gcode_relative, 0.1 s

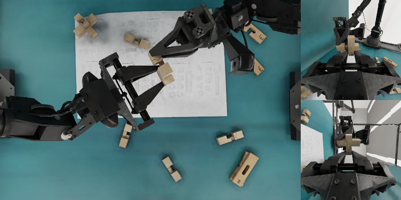R 96 -5 233, -50 86 0, 1 0 100, 18. L 58 -16 207, 48 -86 -15, -87 -49 1, 18. Camera -4 6 698, 2 0 -100, 1 -100 0

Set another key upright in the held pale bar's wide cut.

T1 G91 G1 X-0.4 Y0.1 Z0.0 A0.0 B0.0 C0.0 S0.0
T2 G91 G1 X1.6 Y0.8 Z-1.0 A0.2 B0.2 C0.3 S0.0
